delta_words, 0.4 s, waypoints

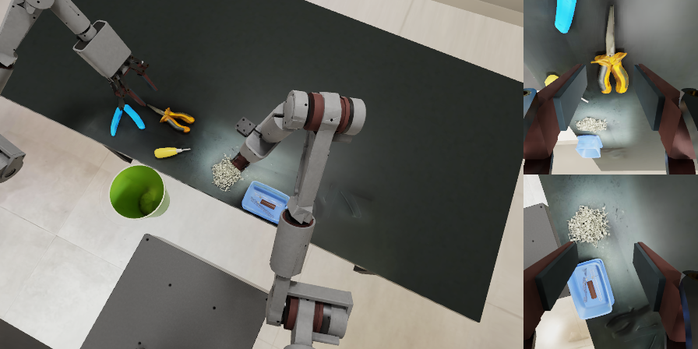R -27 657 240, -22 96 18, 66 1 75, 50. L -301 734 427, 32 93 -19, 50 1 86, 42. Camera 831, 0 96 27, 100 0 0

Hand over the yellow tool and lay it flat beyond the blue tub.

R left 28 up 55 away 49 tipaway 6 cw 7 tipleft 6 open 2 L open 2
